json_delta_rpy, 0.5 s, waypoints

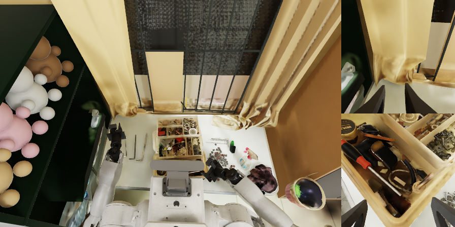R 343 -183 163, 44 61 -67, 81 -59 -1, 76. L 555 366 332, 98 14 -16, 14 -99 0, 23. Camera -89 -1 1424, 56 3 -83, 2 -100 -2

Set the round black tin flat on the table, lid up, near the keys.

{"right": {"position": {"x": 4.5, "y": 113.4, "z": 1.9}, "rotation": {"roll": 0.4, "pitch": -0.2, "yaw": 17.3}, "grip": 0.85}, "left": {"position": {"x": -0.1, "y": -0.1, "z": -0.2}, "rotation": {"roll": 0.0, "pitch": 0.0, "yaw": -0.1}, "grip": 0.27}}
